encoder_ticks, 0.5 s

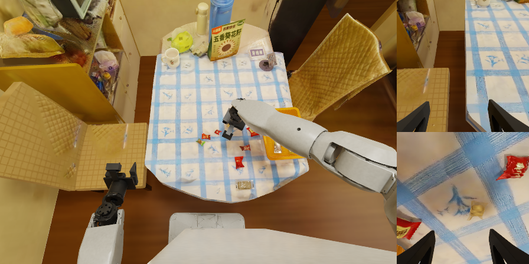R joints -42 -24 79 60 54 13 56, 590 -119 71, 14 -7 -99, 47 88 0, 55. L joints -40 7 11 -108 10 7 8, 348 344 188, 89 0 -47, 0 -100 0, 61. Torso joints -89. Base. Head 0 66. Camera 161 59 959, 40 0 -92, 0 -100 0
1569,1773,2950,2727,2664,2202,2687,55,1593,2131,2177,821,2156,2127,2143,61,-89,0,0,2048,2048,2804

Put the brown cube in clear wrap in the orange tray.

1569,1805,2950,2687,2665,2180,2691,56,1593,2131,2177,821,2156,2127,2143,61,-89,0,0,2048,2048,2804
